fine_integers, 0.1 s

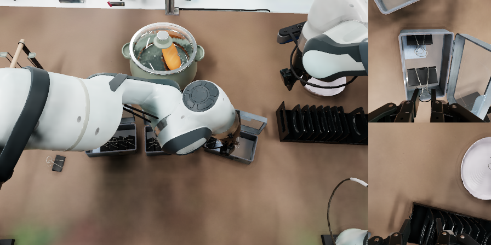R 488 -394 155, 1 -14 -99, 28 -95 14, 43. L 321 -190 103, 13 -40 -91, 93 -27 25, 21. Camera -8 2 863, 45 -4 -89, -2 -100 4
48815,-39355,15531,29669,4188,-166,4251,32092,-19016,10286,22142,15861,-1762,2090

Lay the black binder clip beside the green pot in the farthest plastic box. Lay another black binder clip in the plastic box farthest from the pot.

49305,-40061,15376,29644,3966,-253,4242,32254,-18825,9695,22165,15849,-1775,0
